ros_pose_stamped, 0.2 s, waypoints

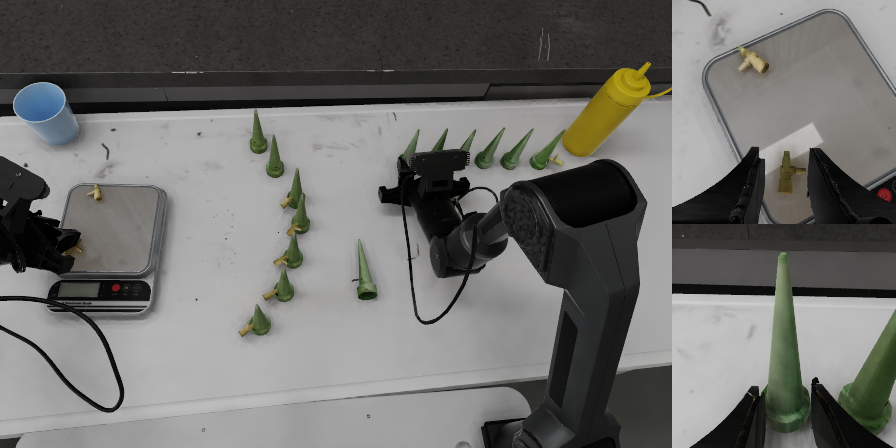R 450 -220 24, 92 8 -37, 9 -100 1, 26. L 312 296 84, 47 -30 -83, -53 -85 0, 25. Camera 2 5 718, 44 -11 -89, -8 -99 9
right_pose: {position: {x: 0.4502, y: -0.2203, z: 0.0237}, orientation: {x: -0.827, y: -0.040, z: -0.560, w: 0.024}}
right_gripper: {position: 0.0264}
left_pose: {position: {x: 0.3123, y: 0.2955, z: 0.0844}, orientation: {x: 0.919, y: -0.266, z: 0.280, w: 0.080}}
left_gripper: {position: 0.0248}

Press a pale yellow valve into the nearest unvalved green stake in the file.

right_pose: {position: {x: 0.4613, y: -0.2165, z: 0.0544}, orientation: {x: -0.796, y: -0.040, z: -0.603, w: 0.032}}
right_gripper: {position: 0.0272}
left_pose: {position: {x: 0.3124, y: 0.2955, z: 0.0845}, orientation: {x: 0.919, y: -0.266, z: 0.280, w: 0.079}}
left_gripper: {position: 0.0242}
